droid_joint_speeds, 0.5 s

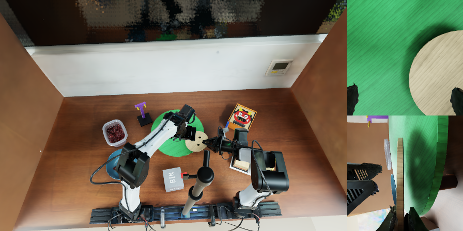R joints -6 94 31 15 -67 45, 314 -121 115, 35 89 -28, -10 -26 -96, 5. L joints -37 109 92 -56 0 -24, 346 -10 142, 23 -18 -96, -20 -97 13, 90. Camera -106 41 1012, 55 0 -83, -3 -100 -2

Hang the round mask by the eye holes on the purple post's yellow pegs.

[0.00, -0.02, 0.02, -0.03, 0.00, -0.01, 1.00, 0.01, -0.02, -0.02, 0.01, 0.00, 0.02, 0.09]
